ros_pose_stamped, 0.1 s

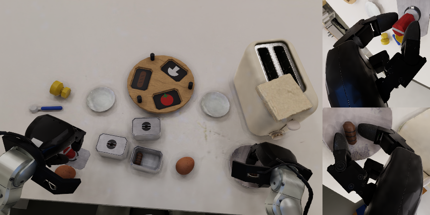R 208 -235 17, -23 18 -96, 97 -2 -24, 26, tips 5 69 130, 3 102 127, -40 44 61. L 206 216 113, -5 2 -100, -84 54 5, 18, tips -2 -74 129, -2 -98 132, -41 -42 56. Camera 50 -8 677, 45 3 -89, 6 -100 0
right_pose: {position: {x: 0.2080, y: -0.2349, z: 0.0167}, orientation: {x: -0.712, y: -0.686, z: 0.023, w: 0.147}}
right_gripper: {position: 0.0257}
right_thumb: {thumb_x: 0.0048, thumb_y: 0.0685, thumb_z: 0.1304}
right_index: {index_x: 0.0032, index_y: 0.1020, index_z: 0.1266}
right_middle: {middle_x: -0.0402, middle_y: 0.0445, middle_z: 0.0608}
left_pose: {position: {x: 0.2063, y: 0.2158, z: 0.1132}, orientation: {x: 0.479, y: -0.877, z: -0.022, w: 0.016}}
left_gripper: {position: 0.0180}
left_thumb: {thumb_x: -0.0017, thumb_y: -0.0745, thumb_z: 0.1294}
left_index: {index_x: -0.0021, index_y: -0.0979, index_z: 0.1321}
left_middle: {middle_x: -0.0408, middle_y: -0.0418, middle_z: 0.0558}

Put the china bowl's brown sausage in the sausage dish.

right_pose: {position: {x: 0.2051, y: -0.2330, z: 0.0128}, orientation: {x: -0.710, y: -0.686, z: 0.024, w: 0.154}}
right_gripper: {position: 0.0119}
right_thumb: {thumb_x: 0.0055, thumb_y: 0.0728, thumb_z: 0.1293}
right_index: {index_x: 0.0038, index_y: 0.0994, index_z: 0.1258}
left_pose: {position: {x: 0.2064, y: 0.2159, z: 0.1132}, orientation: {x: 0.479, y: -0.877, z: -0.022, w: 0.016}}
left_gripper: {position: 0.0000}
left_thumb: {thumb_x: -0.0016, thumb_y: -0.0751, thumb_z: 0.1290}
